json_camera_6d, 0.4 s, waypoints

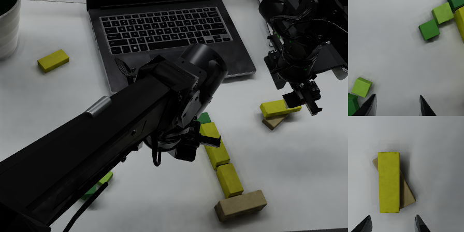R 211 -40 832, 6 47 88, 31 83 -46, 42. L -29 43 689, -14 25 96, 98 20 9, 41. Camera 708, 19 -54 -82
{"right": {"position": [0.211, -0.040, 0.832], "rotation": [0.949, -0.298, 0.099, 0.309, 0.831, -0.463], "gripper": 0.042}, "left": {"position": [-0.029, 0.043, 0.689], "rotation": [0.167, -0.949, 0.269, 0.976, 0.198, 0.093], "gripper": 0.041}}

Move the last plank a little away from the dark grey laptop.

{"right": {"position": [0.210, -0.036, 0.836], "rotation": [0.952, -0.290, 0.093, 0.298, 0.825, -0.481], "gripper": 0.042}, "left": {"position": [-0.117, 0.081, 0.687], "rotation": [0.511, -0.844, 0.166, 0.859, 0.496, -0.125], "gripper": 0.042}}
